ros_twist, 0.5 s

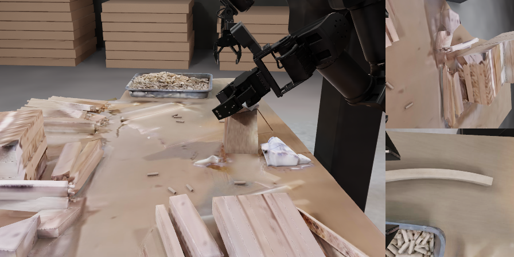R 137 -572 138, 2 27 -96, 100 -4 0, 80. L 357 339 256, 79 -18 -58, -24 -97 -3, 107. Camera 509 1227 580, -11 -92 -38, -99 12 0

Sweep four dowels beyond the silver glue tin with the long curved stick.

right_twist: {linear: {x: -0.029, y: -0.043, z: -0.031}, angular: {x: -0.02, y: 0.01, z: 0.13}}
right_gripper: {position: 0.080}
left_twist: {linear: {x: 0.000, y: 0.000, z: 0.000}, angular: {x: 0.00, y: 0.00, z: 0.00}}
left_gripper: {position: 0.107}
